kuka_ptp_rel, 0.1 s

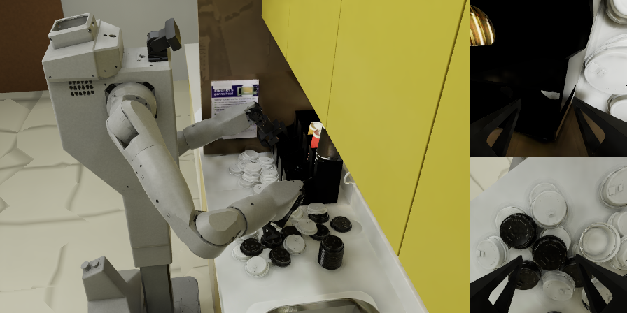R joints -47 -58 71 100 8 18 81, 449 -235 76, -29 19 -94, 57 82 -1, 89. L joints 4 5 7 -104 -86 -5 72, 600 314 94, 57 5 -82, -82 1 -57, 88. Camera 126 -1529 1305, 12 82 -56, 99 -15 0

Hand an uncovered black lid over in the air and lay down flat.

R: GRIP(90.0)
L: PTP_REL {A1 -0.59, A2 0.10, A3 0.42, A4 -3.13, A5 0.52, A6 -0.08, A7 2.54}
L: GRIP(90.0)
